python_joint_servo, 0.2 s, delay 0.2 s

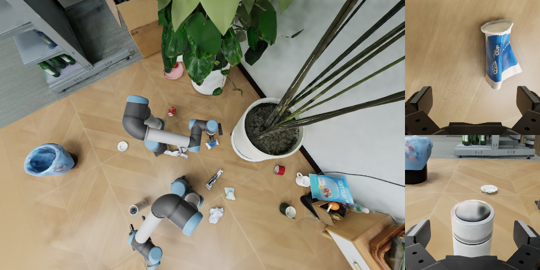R joints -339 -88 120 -72 -156 143, -344 -240 248, -4 97 -25, 100 5 0, 85. L joints -220 -90 116 -116 -90 -17, 433 20 177, -1 0 -100, -39 -92 0, 85. Camera 222 -190 1437, 12 19 -97, 85 -53 0
right.servo_j([-5.912, -1.536, 2.102, -1.259, -2.731, 2.490])
right.gripper.move(0.085)
left.servo_j([-3.837, -1.568, 2.022, -2.020, -1.574, -0.295])
left.gripper.move(0.085)

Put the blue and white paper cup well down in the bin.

left.servo_j([-3.925, -1.419, 2.028, -2.177, -1.574, -0.498])
